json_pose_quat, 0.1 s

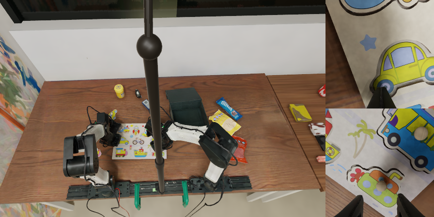R 192 0 53, 6 17 -98, 57 -81 -10, 31. L 251 239 19, 17 -17 -97, -31 -94 11, 0. Camera -199 1 997, 56 -3 -82, -5 -100 0
{"right": {"position": [0.192, 0.000, 0.053], "rotation": [0.073, -0.951, -0.296, -0.056], "gripper": 0.031}, "left": {"position": [0.251, 0.239, 0.019], "rotation": [0.072, 0.981, -0.150, 0.096], "gripper": 0.000}}

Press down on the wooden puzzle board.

{"right": {"position": [0.193, -0.009, 0.070], "rotation": [0.134, -0.958, -0.241, -0.074], "gripper": 0.000}, "left": {"position": [0.274, 0.254, 0.067], "rotation": [0.037, 0.978, -0.165, 0.126], "gripper": 0.040}}
